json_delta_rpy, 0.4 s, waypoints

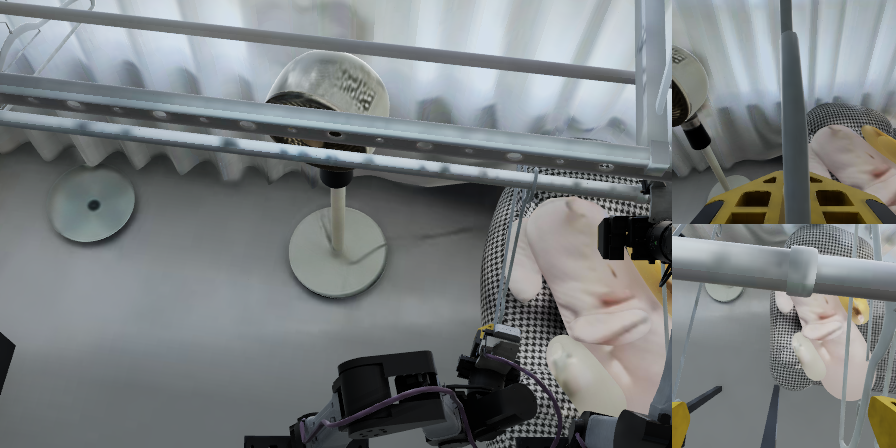R 274 -277 318, 48 0 -88, 1 -100 1, 94. L 201 -87 90, 94 -24 -23, -24 -97 -1, 6. Camera -248 179 1445, 43 0 -90, 1 -100 0

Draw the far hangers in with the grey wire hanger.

{"left": {"position": {"x": 15.1, "y": -14.9, "z": 45.0}, "rotation": {"roll": -0.6, "pitch": 0.0, "yaw": 0.2}, "grip": 0.00}}
